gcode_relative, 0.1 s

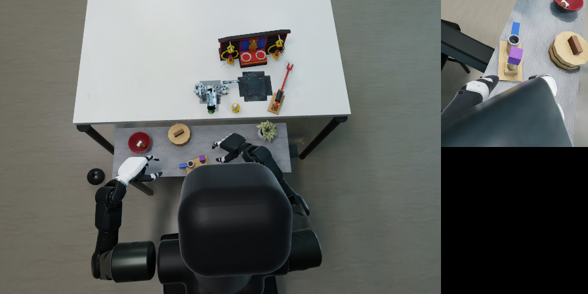R 369 -14 38, -8 69 -72, 95 27 16, 40, tips -30 54 207, -22 109 201, -28 70 135, -50 80 129, -71 91 124. L 323 206 72, 22 -73 -65, 97 20 11, 44, tips 10 51 215, 6 113 210, 19 64 148, 41 72 143, 64 83 142. Camera 33 -11 1188, 30 -2 -95, -6 -100 0

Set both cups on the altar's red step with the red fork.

T1 G91 G1 X7.5 Y-11.3 Z2.5 A-3.2 B-2.2 C1.1 S46.4
T2 G91 G1 X0.0 Y0.0 Z0.0 A0.0 B0.0 C0.0 S49.9
